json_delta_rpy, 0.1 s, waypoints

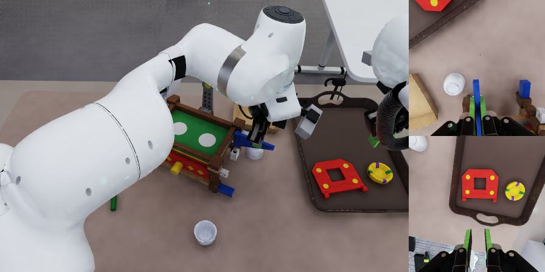R 428 -406 234, 0 0 -100, 27 -96 0, 23. L 492 -170 129, 0 0 -100, -90 43 0, 8. Camera 12 -52 743, 63 2 -78, 3 -100 0

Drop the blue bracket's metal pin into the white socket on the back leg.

{"right": {"position": {"x": -0.3, "y": -0.3, "z": -0.5}, "rotation": {"roll": -0.1, "pitch": 0.2, "yaw": 0.1}, "grip": 0.26}, "left": {"position": {"x": 0.3, "y": -0.6, "z": -8.4}, "rotation": {"roll": 0.0, "pitch": 0.1, "yaw": 0.0}, "grip": 0.00}}
